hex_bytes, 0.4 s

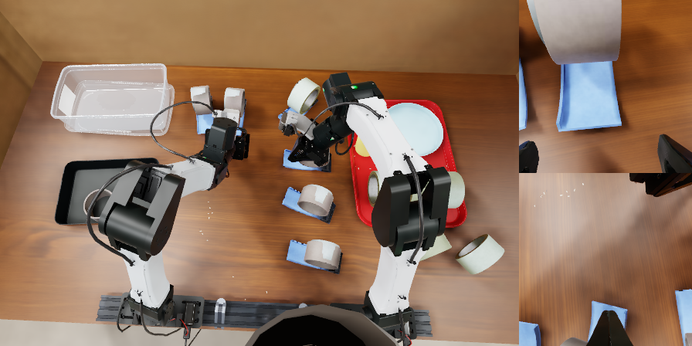R 80 745 357, -61 78 -15, 19 32 93, 0. L -83 845 476, 12 64 76, 99 -1 -15, 73. Camera 908, 0 92 39, 100 0 0

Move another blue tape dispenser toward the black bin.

800800800800800800FFF7F780280080E8037F4391
